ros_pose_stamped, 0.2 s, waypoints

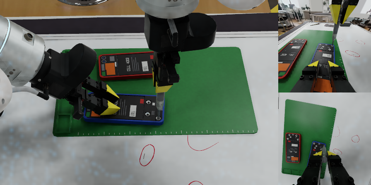R 692 -26 121, 0 2 -100, -99 -16 -1, 14. L 724 66 42, 7 -74 -66, -100 -9 0, 24. Camera -4 29 846, 68 -1 -73, -2 -100 0
right_pose: {position: {x: 0.6916, y: -0.0265, z: 0.1208}, orientation: {x: -0.763, y: 0.647, z: 0.006, w: 0.009}}
right_gripper: {position: 0.0138}
left_pose: {position: {x: 0.7240, y: 0.0662, z: 0.0420}, orientation: {x: 0.672, y: -0.617, z: 0.303, w: 0.276}}
left_gripper: {position: 0.0242}

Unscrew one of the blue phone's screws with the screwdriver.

right_pose: {position: {x: 0.6934, y: -0.0262, z: 0.1225}, orientation: {x: -0.821, y: 0.571, z: 0.006, w: 0.008}}
right_gripper: {position: 0.0000}
left_pose: {position: {x: 0.7232, y: 0.0689, z: 0.0401}, orientation: {x: 0.675, y: -0.616, z: 0.301, w: 0.275}}
left_gripper: {position: 0.0236}
